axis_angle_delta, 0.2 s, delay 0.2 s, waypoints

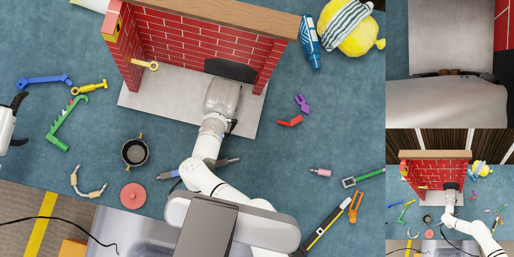R 513 1 26, 1 26 -97, 100 -3 0, 34, tips -13 72 129, -12 128 135, -17 90 80, -35 89 75, -54 94 72. L 349 419 177, 47 -42 -78, 87 9 48, 102, tips 20 37 128, 20 154 137, 24 86 78, 40 87 71, 58 93 65. Camera 195 -17 1360, 17 4 -98, 21 -98 0

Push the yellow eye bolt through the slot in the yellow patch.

right position: 0.2 -0.2 0.3; rotation: -0.53 -0.11 -0.84 0.2; gripper: 5.0; thumb: 0.0 -0.2 0.0; index: 0.0 0.2 0.0; middle: 0.0 0.0 0.0
